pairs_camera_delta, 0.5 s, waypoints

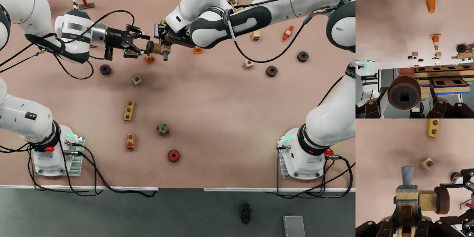R -48 -317 1091, -43 29 86, -90 -13 -41, 32. L -124 -309 1091, 94 10 31, 2 -97 26, 66. Camera 1123, 0 -31 -95

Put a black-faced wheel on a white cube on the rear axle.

R: position x=-3 y=-2 z=-2 rotation rx=+0.4 ry=+0.0 rz=-0.1 grip=-32 | L: position x=+3 y=+5 z=-2 rotation rx=-0.1 ry=+0.2 rz=+0.5 grip=-1
